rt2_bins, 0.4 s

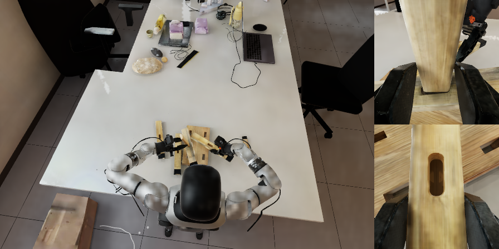R 317 -76 83, 32 64 -70, 88 -48 -3, 35. L 288 69 170, 36 -92 -11, -93 -36 -3, 25. Camera -146 40 1057, 52 3 -86, 9 -100 3

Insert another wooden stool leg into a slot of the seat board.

0 144 156 122 128 129 175 255 128 128 128 127 127 126 254
